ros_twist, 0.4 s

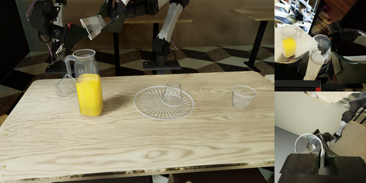R 197 -90 258, 15 94 -30, -91 1 -41, 6. L 212 -38 305, 51 -86 0, -76 -46 46, 69. Camera 1065 38 500, -85 7 -53, 9 100 0

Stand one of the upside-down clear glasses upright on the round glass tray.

right_twist: {linear: {x: 0.001, y: 0.000, z: 0.002}, angular: {x: -0.02, y: -0.05, z: 0.02}}
right_gripper: {position: 0.000}
left_twist: {linear: {x: 0.000, y: 0.000, z: 0.002}, angular: {x: -0.02, y: 0.02, z: 0.00}}
left_gripper: {position: 0.087}
